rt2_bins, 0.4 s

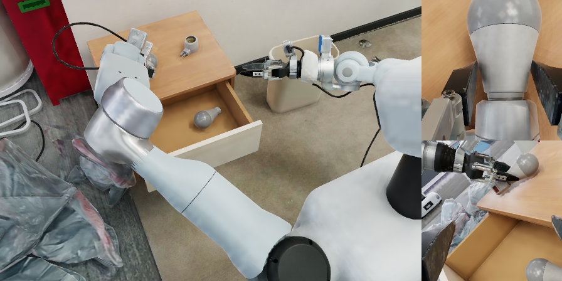R 576 -40 542, 52 84 -13, 67 -50 -54, 80. L 765 201 473, 57 -30 -76, -65 -73 -20, 42. Camera -124 414 1393, 51 -25 -82, -44 -90 1

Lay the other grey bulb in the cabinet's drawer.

0 119 129 134 136 143 133 53 123 128 156 128 127 127 255
